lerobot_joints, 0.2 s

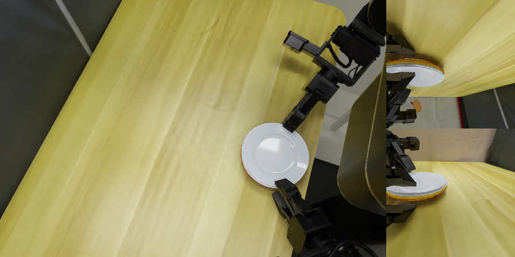R joints 58 -25 -4 -122 -60 44 26, 71 -113 31, 31 82 -48, -6 -49 -87, 32. L joints 63 26 -20 -117 63 5 -14, 51 42 30, 56 -68 -46, 19 -44 88, 32. Camera 186 212 691, 12 -34 -93, -94 -34 0
{"right_j1.pos": 57.9, "right_j2.pos": -24.8, "right_j3.pos": -4.3, "right_j4.pos": -121.9, "right_j5.pos": -59.6, "right_j6.pos": 43.9, "right_j7.pos": 25.8, "right_grip.pos": 30, "left_j1.pos": 62.9, "left_j2.pos": 26.2, "left_j3.pos": -20.3, "left_j4.pos": -117.3, "left_j5.pos": 62.9, "left_j6.pos": 5.5, "left_j7.pos": -14.4, "left_grip.pos": 30}

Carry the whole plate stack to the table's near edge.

{"right_j1.pos": 64.8, "right_j2.pos": -22.6, "right_j3.pos": -8.5, "right_j4.pos": -123.7, "right_j5.pos": -61.0, "right_j6.pos": 39.9, "right_j7.pos": 27.2, "right_grip.pos": 42, "left_j1.pos": 69.4, "left_j2.pos": 25.0, "left_j3.pos": -19.1, "left_j4.pos": -118.3, "left_j5.pos": 63.3, "left_j6.pos": 0.1, "left_j7.pos": -16.2, "left_grip.pos": 42}
